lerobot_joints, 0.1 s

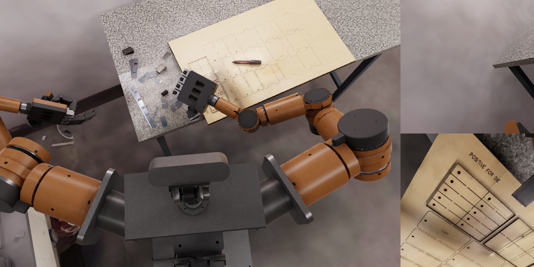R joints 143 -80 1 83 -45 -48 -100, 398 -6 59, 21 -9 -97, -93 -32 -17, 19, tips -96 -79 144, -91 -106 142, -59 -112 138, -37 -90 44, -19 -109 35. L joints -70 -53 -154 94 -109 -125 -17, 438 516 94, 94 2 -35, 1 -100 -1, 151, tips -94 46 167, -183 208 115, -159 231 111, -37 91 43, -19 109 34. Camera -159 -22 1264, 31 -1 -95, -9 -100 -1
{"right_j1.pos": 143.4, "right_j2.pos": -80.2, "right_j3.pos": 1.3, "right_j4.pos": 83.1, "right_j5.pos": -44.9, "right_j6.pos": -48.3, "right_j7.pos": -99.7, "right_grip.pos": 13, "right_thumb_x.pos": -96.5, "right_thumb_y.pos": -79.3, "right_thumb_z.pos": 143.6, "right_index_x.pos": -90.6, "right_index_y.pos": -105.6, "right_index_z.pos": 142.2, "right_middle_x.pos": -59.4, "right_middle_y.pos": -112.1, "right_middle_z.pos": 138.1, "right_ring_x.pos": -36.8, "right_ring_y.pos": -90.1, "right_ring_z.pos": 43.6, "right_little_x.pos": -18.9, "right_little_y.pos": -108.9, "right_little_z.pos": 35.1, "left_j1.pos": -70.0, "left_j2.pos": -52.6, "left_j3.pos": -153.8, "left_j4.pos": 94.4, "left_j5.pos": -109.0, "left_j6.pos": -124.6, "left_j7.pos": -16.6, "left_grip.pos": 100, "left_thumb_x.pos": -94.1, "left_thumb_y.pos": 46.2, "left_thumb_z.pos": 166.8, "left_index_x.pos": -183.2, "left_index_y.pos": 207.6, "left_index_z.pos": 115.0, "left_middle_x.pos": -159.2, "left_middle_y.pos": 231.4, "left_middle_z.pos": 111.2, "left_ring_x.pos": -36.8, "left_ring_y.pos": 90.5, "left_ring_z.pos": 42.7, "left_little_x.pos": -18.7, "left_little_y.pos": 109.2, "left_little_z.pos": 34.3}

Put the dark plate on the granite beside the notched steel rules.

{"right_j1.pos": 136.6, "right_j2.pos": -89.5, "right_j3.pos": 4.6, "right_j4.pos": 74.4, "right_j5.pos": -51.2, "right_j6.pos": -48.7, "right_j7.pos": -97.3, "right_grip.pos": 12, "right_thumb_x.pos": -97.0, "right_thumb_y.pos": -79.2, "right_thumb_z.pos": 143.8, "right_index_x.pos": -90.7, "right_index_y.pos": -105.6, "right_index_z.pos": 141.8, "right_middle_x.pos": -59.7, "right_middle_y.pos": -112.5, "right_middle_z.pos": 138.3, "right_ring_x.pos": -37.1, "right_ring_y.pos": -90.4, "right_ring_z.pos": 43.2, "right_little_x.pos": -18.8, "right_little_y.pos": -108.9, "right_little_z.pos": 35.3, "left_j1.pos": -70.0, "left_j2.pos": -52.6, "left_j3.pos": -153.8, "left_j4.pos": 94.4, "left_j5.pos": -109.0, "left_j6.pos": -124.6, "left_j7.pos": -16.6, "left_grip.pos": 100, "left_thumb_x.pos": -94.1, "left_thumb_y.pos": 46.1, "left_thumb_z.pos": 166.8, "left_index_x.pos": -182.8, "left_index_y.pos": 207.4, "left_index_z.pos": 115.4, "left_middle_x.pos": -159.2, "left_middle_y.pos": 231.3, "left_middle_z.pos": 111.3, "left_ring_x.pos": -37.3, "left_ring_y.pos": 90.8, "left_ring_z.pos": 41.8, "left_little_x.pos": -18.7, "left_little_y.pos": 109.2, "left_little_z.pos": 34.3}
